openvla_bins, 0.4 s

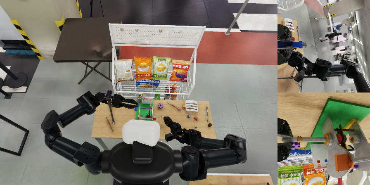R 212 210 1351, -47 -45 76, 3 -87 -50, 11. L -14 86 1121, 97 21 10, -16 93 -32, 12. Camera 1347, 1 -50 -86

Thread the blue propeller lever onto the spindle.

128 128 128 128 128 128 0 157 129 147 91 143 98 0
